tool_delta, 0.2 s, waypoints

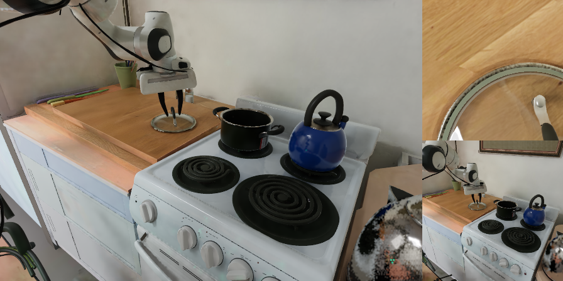R -134 358 874, 8 99 7, 96 -10 28, 41. Camera 439, 2 48 88, 100 -4 0

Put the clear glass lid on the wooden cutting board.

R500502483500500501529
